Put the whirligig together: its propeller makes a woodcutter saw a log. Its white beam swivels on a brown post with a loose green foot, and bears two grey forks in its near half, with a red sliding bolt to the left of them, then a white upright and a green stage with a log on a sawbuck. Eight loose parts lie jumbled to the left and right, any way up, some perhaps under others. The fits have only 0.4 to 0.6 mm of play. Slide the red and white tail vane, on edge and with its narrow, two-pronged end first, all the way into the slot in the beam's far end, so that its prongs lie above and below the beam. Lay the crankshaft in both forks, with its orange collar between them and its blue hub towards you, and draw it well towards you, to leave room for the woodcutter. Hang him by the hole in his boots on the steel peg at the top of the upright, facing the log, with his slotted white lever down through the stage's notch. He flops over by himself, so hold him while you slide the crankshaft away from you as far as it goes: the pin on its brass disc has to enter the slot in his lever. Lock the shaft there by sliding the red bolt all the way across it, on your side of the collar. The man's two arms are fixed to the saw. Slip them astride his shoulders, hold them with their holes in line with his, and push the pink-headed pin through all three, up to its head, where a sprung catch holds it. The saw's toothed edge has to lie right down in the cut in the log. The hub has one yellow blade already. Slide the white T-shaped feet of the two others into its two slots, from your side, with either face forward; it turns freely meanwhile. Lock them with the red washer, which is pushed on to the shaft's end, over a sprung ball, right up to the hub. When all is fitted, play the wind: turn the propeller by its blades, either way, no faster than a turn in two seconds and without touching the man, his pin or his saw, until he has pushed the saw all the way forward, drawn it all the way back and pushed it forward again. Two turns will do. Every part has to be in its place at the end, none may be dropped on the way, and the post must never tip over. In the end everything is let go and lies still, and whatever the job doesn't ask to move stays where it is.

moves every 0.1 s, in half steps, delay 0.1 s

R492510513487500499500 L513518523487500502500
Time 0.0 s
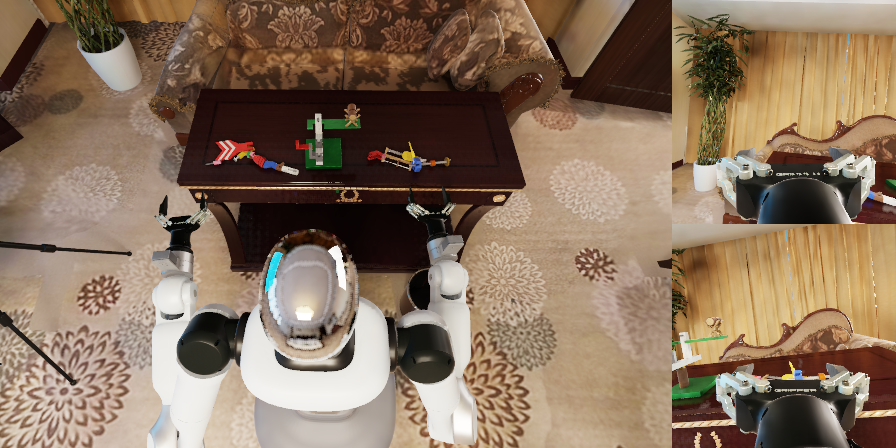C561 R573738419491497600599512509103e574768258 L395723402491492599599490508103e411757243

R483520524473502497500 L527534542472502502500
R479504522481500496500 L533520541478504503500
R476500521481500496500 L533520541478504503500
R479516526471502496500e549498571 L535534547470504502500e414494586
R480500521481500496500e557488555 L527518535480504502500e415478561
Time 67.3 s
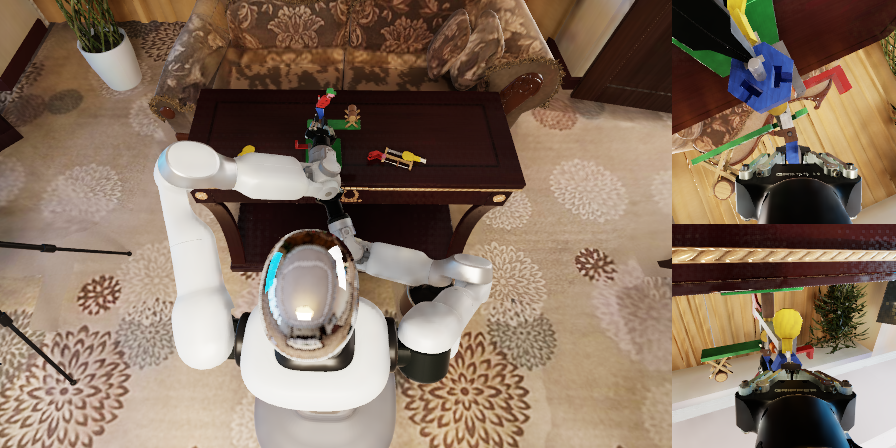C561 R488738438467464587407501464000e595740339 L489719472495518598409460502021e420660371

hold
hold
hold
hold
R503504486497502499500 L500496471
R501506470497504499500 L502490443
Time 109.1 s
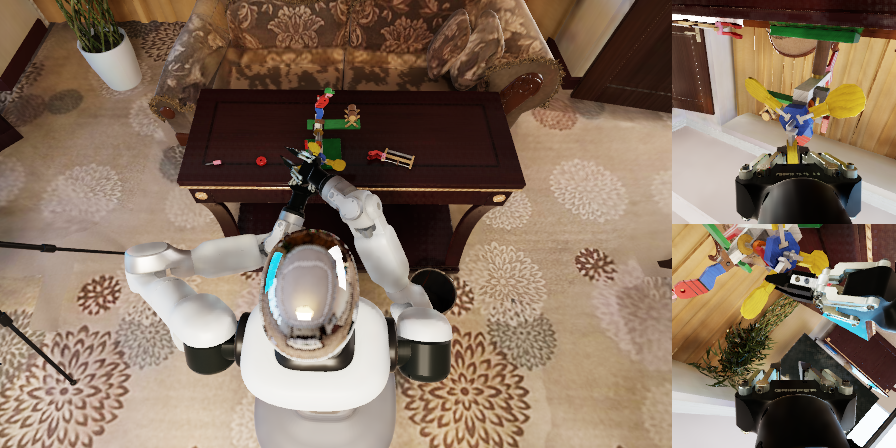C561 R465710426430510570452567443026e556768326 L488725437535461585410510542015e380729342

L497502502
L499498503
hold
L499502503e506534477
Le506538474
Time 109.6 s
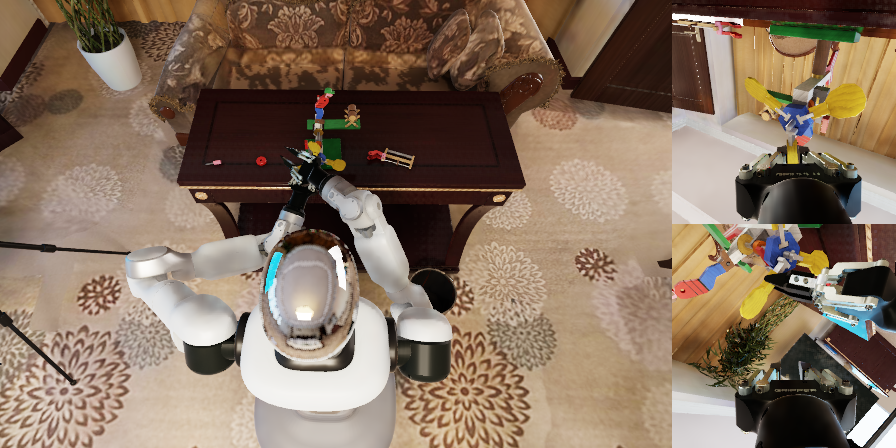C561 R465710426430510570452567443026e556768326 L488725438535461585410510542015e380731340

L495502503
L499498503
L499500503
Le507530478
L499502503e509536474
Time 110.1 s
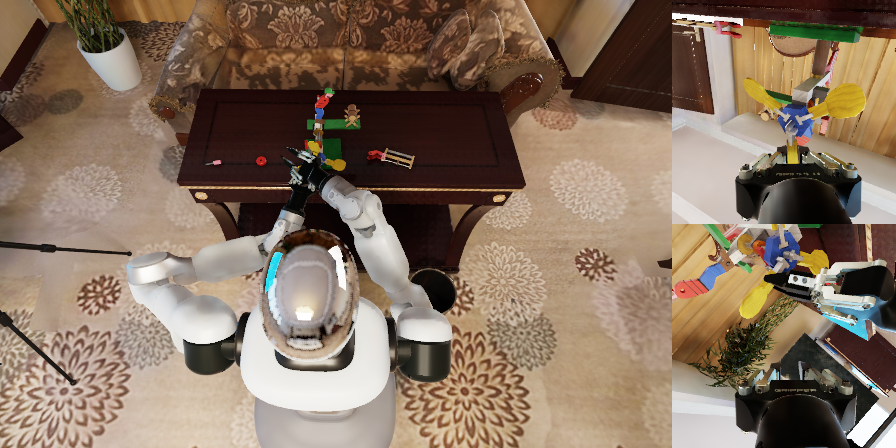C561 R465710426430510570452567443026e556768326 L488725438535461585410510542015e381735337

L498502504
hold
hold
hold
hold
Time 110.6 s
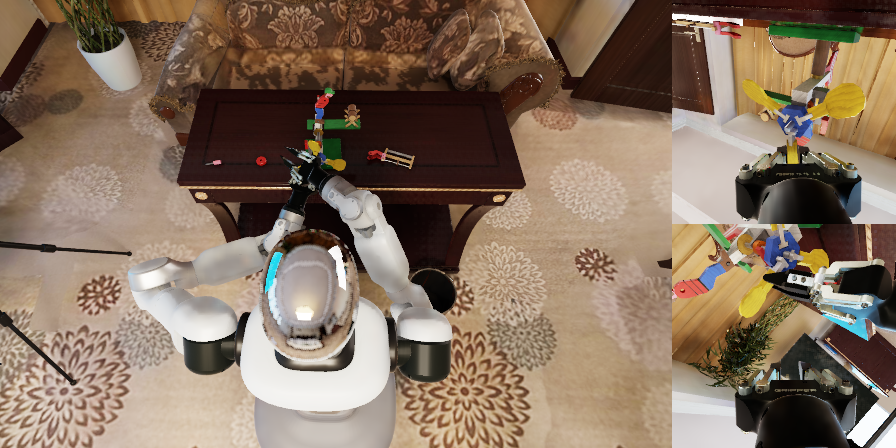C561 R465710426430510570452567443026e556768326 L488725439535461585410510541015e381738334

hold
hold
hold
hold
L499500503502498499490
L499500506
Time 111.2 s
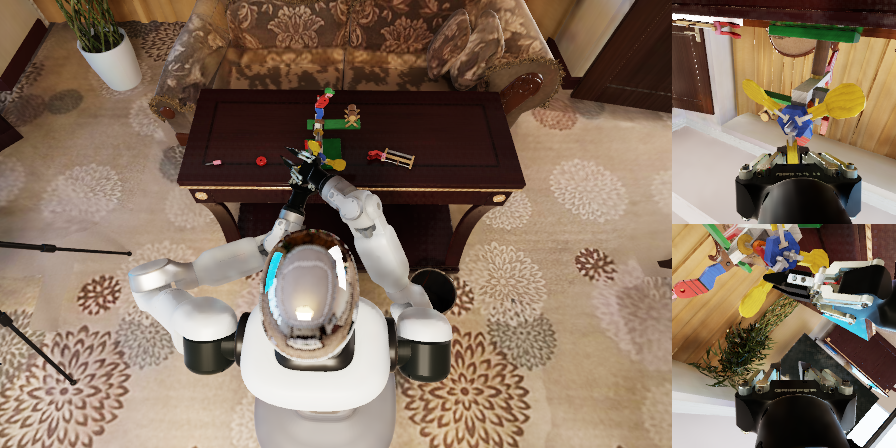C561 R465710426430510570452567443026e556768326 L488725439535461585410510541015e382739334

L498500508
L498500511501500497490e510522486
L498500511e512528482
L497500509
L497500507
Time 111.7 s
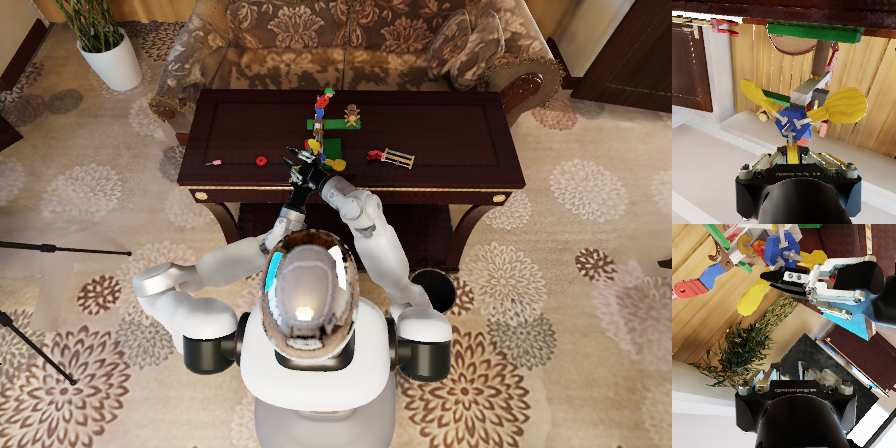C561 R465710426430510570452567443026e556768326 L488725441534460585410511541015e384743332

L498500504
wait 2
L499500503499500498514
L499500503499500498512
L498500501500500500510
hold
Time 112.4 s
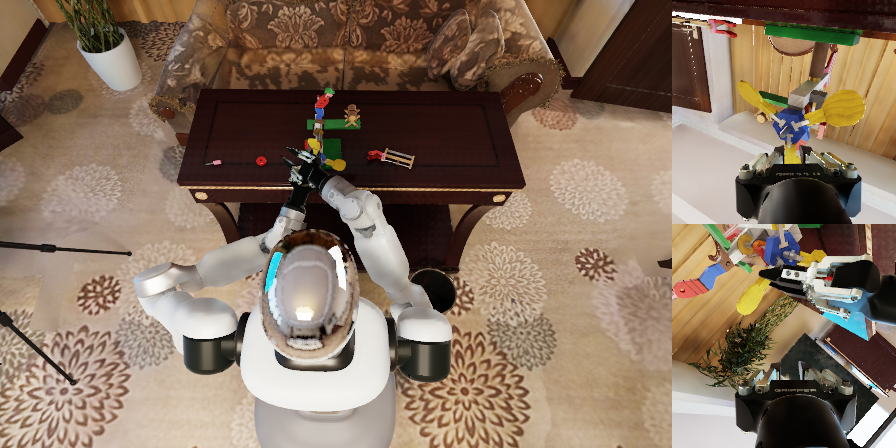C561 R465710426430510570452567443026e556768326 L487726441534460585410512541022e384743332

L501498497
L502498499
hold
L492510474
L482522449
L468538457492500506500
L459538475484502511500e456484443
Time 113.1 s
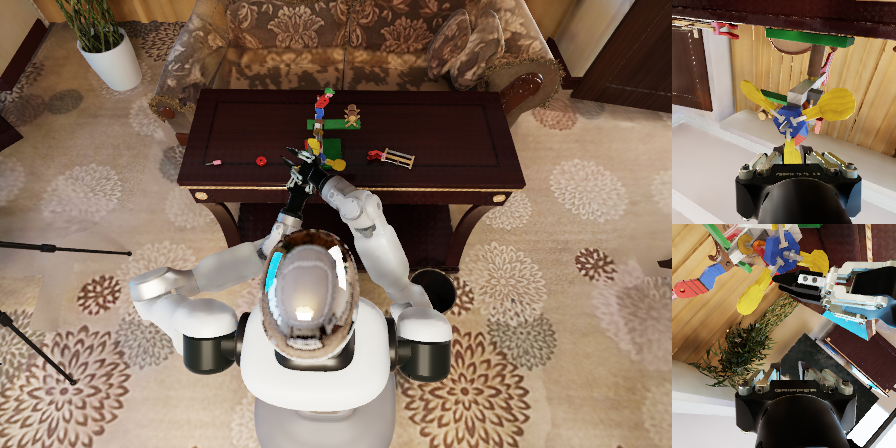C561 R465710426430510570452567443026e556768326 L485728436534461585409511541023e380742328

L450530501475502517500e448466449
L446526517472502519500
L450512522473502521500
L454514522470502520500
L460512520468504520500
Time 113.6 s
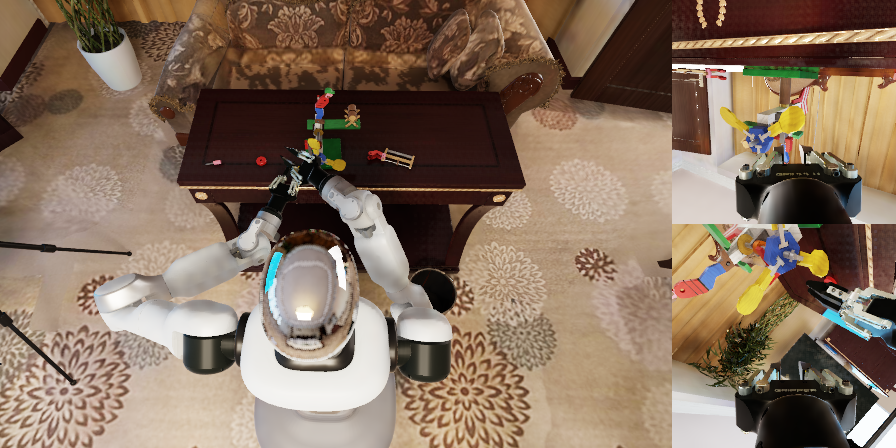C561 R465710426430510570452567443026e556768326 L472737438539488591409506540023e368731319

L460512520468504520500
L460510520469506519500
L462512519469506519500
L459512521469504519528
L457512522469504519528
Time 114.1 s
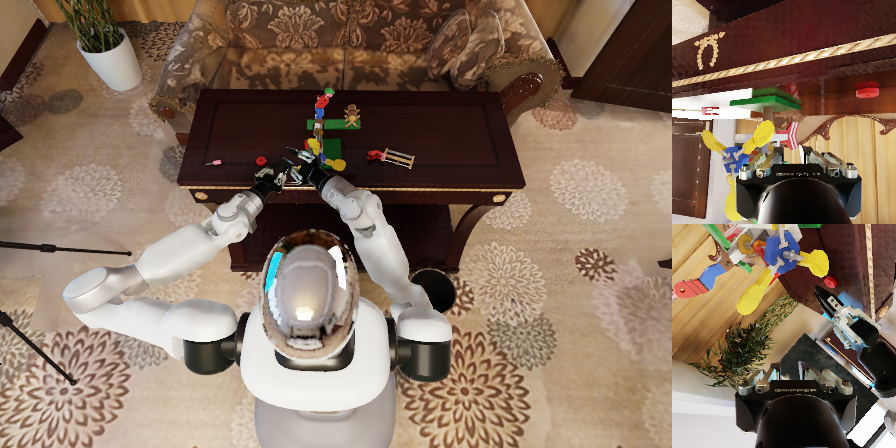C561 R465710426430510570452567443026e556768326 L462742443543524587410503544027e362717318

L457514525469504519521
L455514526469502519507
L455514526469504519500
L458514527468506517500
L453516530466504518500
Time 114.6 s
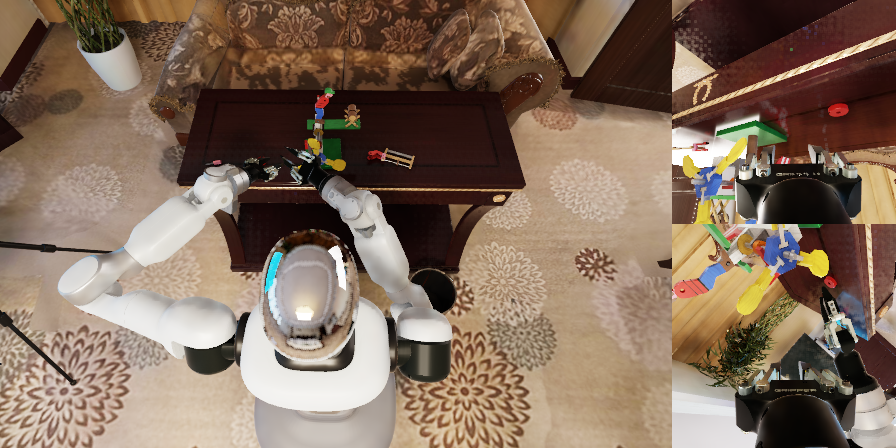C561 R465710426430510570452567443026e556768326 L452747447540555573412500548049e362709324

L453518530466504518500
L449522528471506518500
L442526525472504519500e521346549
L447522525478502518500e528378541
L459514521485502513500
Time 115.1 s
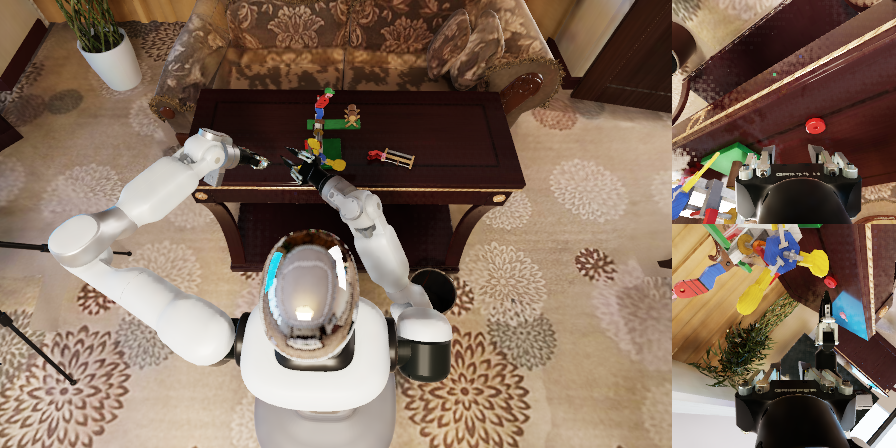C561 R465710426430510570452567443026e556768326 L442751453534578552416501554049e367685337

L469518514487502509500
L474514511490502507500
L478510510492502506500
L480508509495500506500e521464517
L482506510495500506500
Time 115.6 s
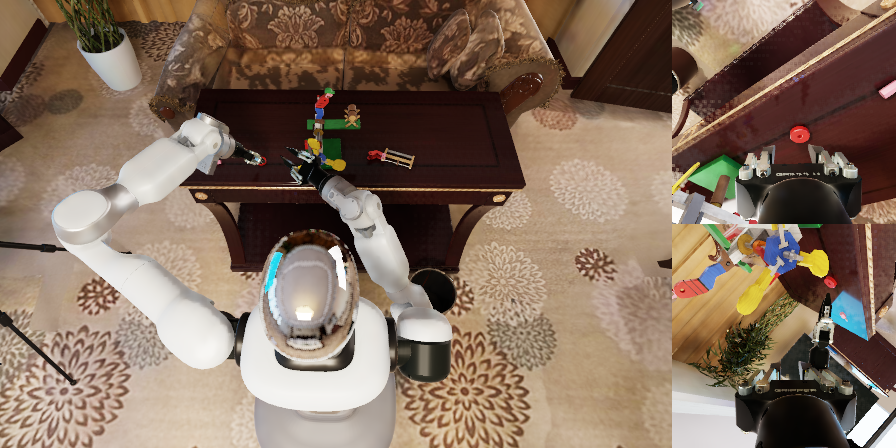C561 R465710426430510570452567443026e556768326 L436753455530584545417501555049e372672343

L486508507493502505500
L483510507493502505500
L487506506e523462513
L493502505e517468508
L494500502
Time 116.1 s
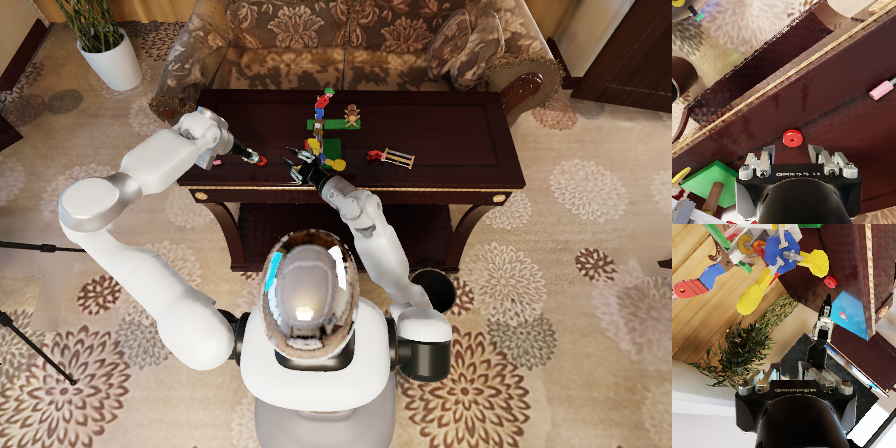C561 R465710426430510570452567443026e556768326 L435754457529586541418501557049e376667346

L497504499
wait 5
L504520509
L510540518
L512546518
L510536518e531486525
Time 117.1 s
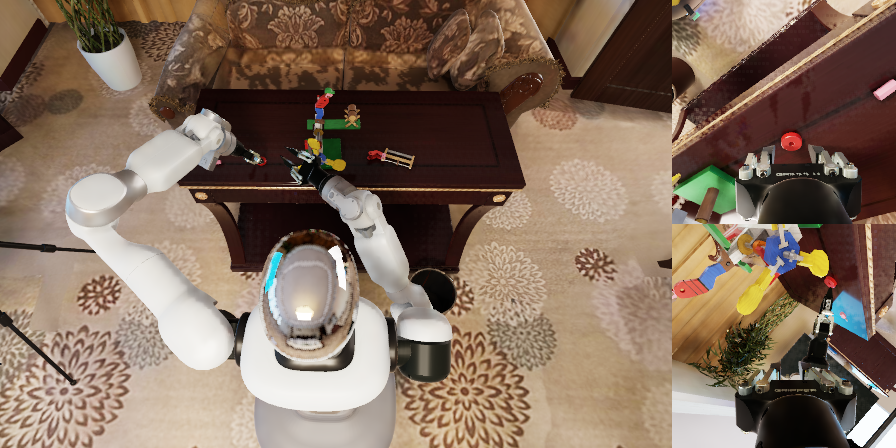C561 R465710426430510570452567443026e556768326 L435760459529587541418501557049e379666349

L506520513e531474520
L500512507
L498506504
hold
L502500499500500500460
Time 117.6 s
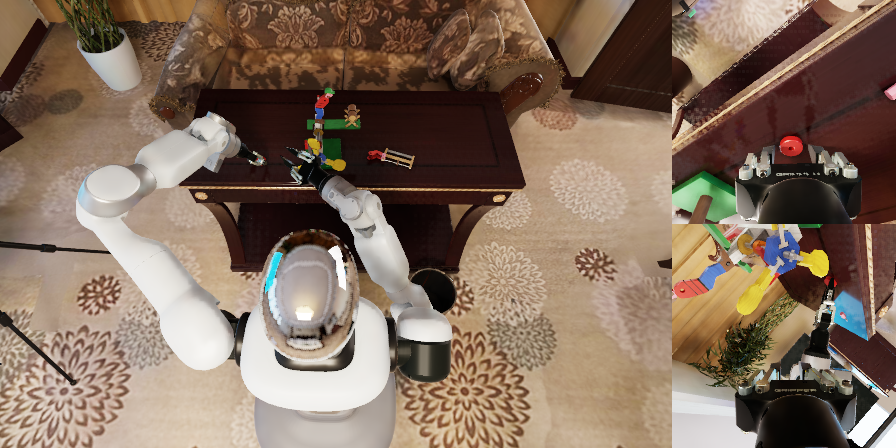C561 R465710426430510570452567443026e556768326 L437764461529587541417500556049e384664352

L502500499500500500460
L502500499500500500460
L502500499500500500468
L502500499500500500468
L502500499500500500468
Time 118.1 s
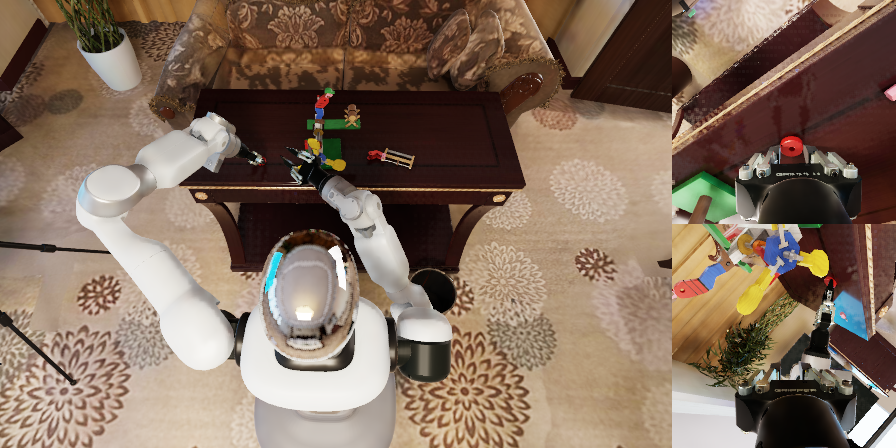C561 R465710426430510570452567443026e556768326 L437764461528587541417500556033e384663352

L502492499
L500482500
L498466501e517460496
L499456503e521450495
L497448502
L497446499
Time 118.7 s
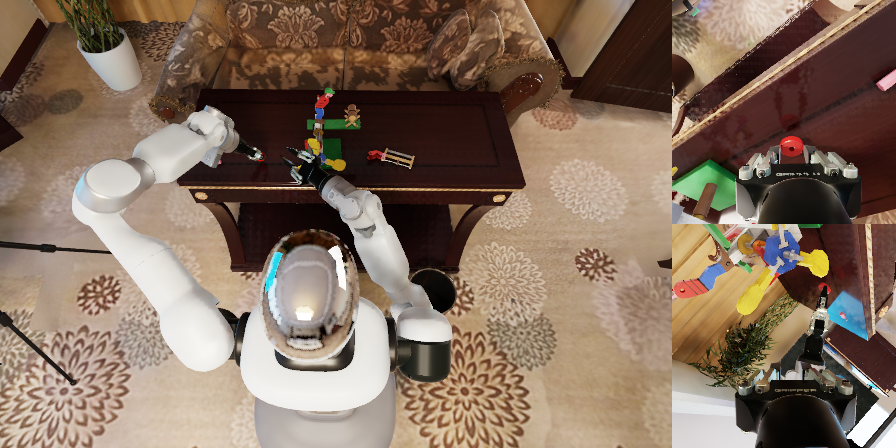C561 R465710426430510570452567443026e556768326 L437756461529587541417501556033e386657351

L498466501
L499488503e511482498
Le511486502
L497498502
L497498502
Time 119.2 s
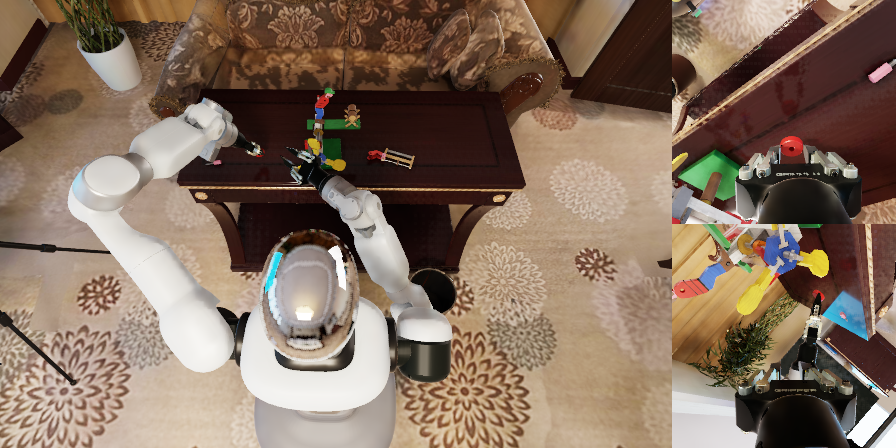C561 R465710426430510570452567443026e556768326 L437752461529587541418501557033e387654349

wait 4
L514486478512506499490
L530474455522514500490
L535480442517516500490
L542486442520516501490e468482449
L545478445529518500490e463490446
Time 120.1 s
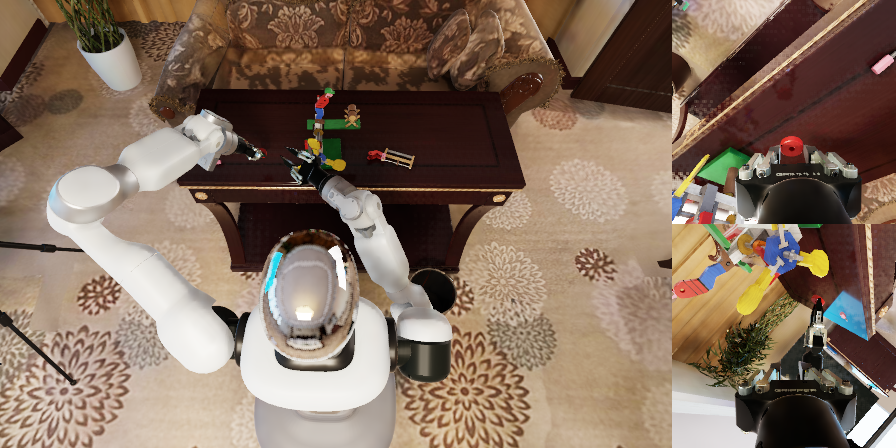C561 R465710426430510570452567443026e556768326 L441746455532580551422492562033e380652341

L550484439532520500490
L550488442532518500490
L551490448531516503490
L549488452533514502490
L549490454533514502490
